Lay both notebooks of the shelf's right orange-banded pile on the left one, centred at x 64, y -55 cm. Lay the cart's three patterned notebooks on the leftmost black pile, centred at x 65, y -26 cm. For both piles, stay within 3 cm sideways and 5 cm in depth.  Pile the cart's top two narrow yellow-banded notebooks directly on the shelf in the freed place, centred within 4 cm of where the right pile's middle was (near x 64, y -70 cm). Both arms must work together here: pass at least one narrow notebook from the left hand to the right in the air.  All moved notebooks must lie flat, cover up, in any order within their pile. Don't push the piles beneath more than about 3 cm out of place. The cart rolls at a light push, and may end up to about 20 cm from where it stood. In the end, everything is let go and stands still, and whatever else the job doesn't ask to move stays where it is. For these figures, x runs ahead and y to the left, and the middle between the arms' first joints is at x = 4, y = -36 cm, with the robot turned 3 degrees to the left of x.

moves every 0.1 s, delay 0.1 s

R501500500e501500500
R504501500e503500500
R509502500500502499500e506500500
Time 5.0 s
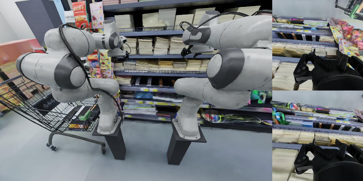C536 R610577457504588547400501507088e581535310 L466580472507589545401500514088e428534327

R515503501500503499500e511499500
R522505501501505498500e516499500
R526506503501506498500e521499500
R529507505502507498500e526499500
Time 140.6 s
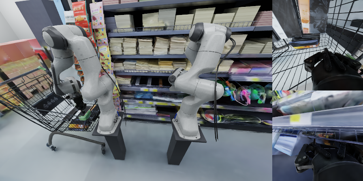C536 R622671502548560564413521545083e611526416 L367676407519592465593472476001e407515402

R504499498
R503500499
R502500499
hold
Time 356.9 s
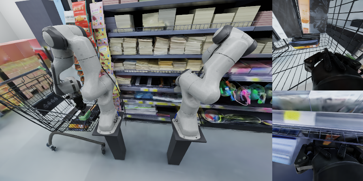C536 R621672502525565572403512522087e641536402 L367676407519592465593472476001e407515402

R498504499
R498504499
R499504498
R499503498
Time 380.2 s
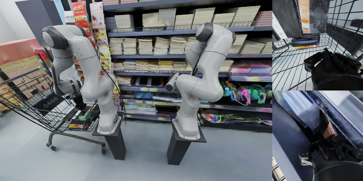C536 R616657503552528581442580511039e619529416 L367676407519592465593472476001e407515402

R518489496499503485493
R519490496499503485500
R519491495498503485495
R520492495498503486500
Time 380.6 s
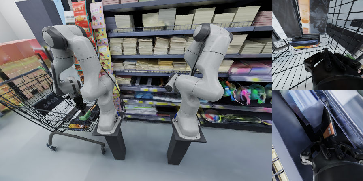C536 R616656503553524581449586508034e617529417 L367676407519592465593472476001e407515402

R520493495497503486495e487498505
R520493495497504486500e488498504
R520494495496504486500
R520495495496504486500
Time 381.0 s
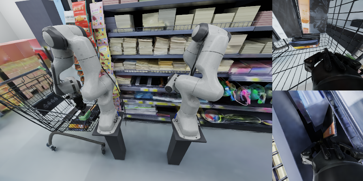C536 R616655503553522582460591502029e615529418 L367676407519592465593472476001e407515402

R520496495496504487495
R521496495496504487495
R521496495495504487495
R522496495495504487500
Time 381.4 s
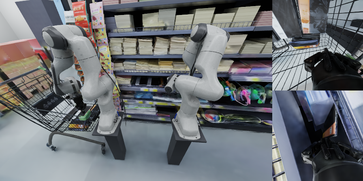C536 R615655503553521582468595497024e614529419 L367676407519592465593472476001e407515402

R522496495495504487500
R522497495495504487500
R522497495494505487500e500501501
R523498495494505487500e502501501
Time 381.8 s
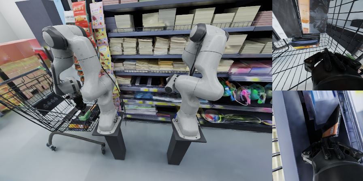C536 R615655503553521583479597489023e613529419 L367676407519592465593472476001e407515402

R523498495493505487500
R523498495493504486500
R523499495492504486500
R522499495492504486500
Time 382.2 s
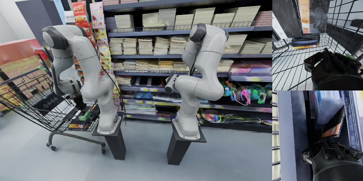C536 R615655503553521582490598482023e613529419 L367676407519592465593472476001e407515402

R522499495494505490500
R522499495496506493500e501500499
R522500495498506496500e502500499
R522500495499506497500
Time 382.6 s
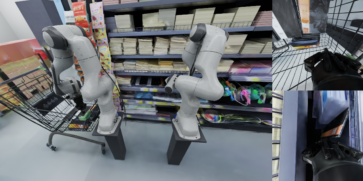C536 R615654503553520582497597478023e613529419 L367676407519592465593472476001e407515402

R522500495499507498500
R522500495500507498500
R522500495500507499500
R522500495500507499500
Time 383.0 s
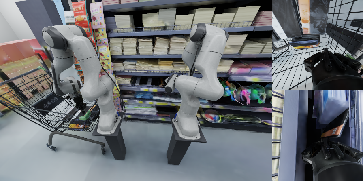C536 R615654503553520582498597477023e613529419 L367676407519592465593472476001e407515402

R522500495500507499500
R522500495500507499500
R522500495500507499500
R522500495500507499500
R522500495500507499500
R500500500500500500500
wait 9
R504502500
R508504500500502501500
R509504500
R510503499500502502500
R510504499501503503500
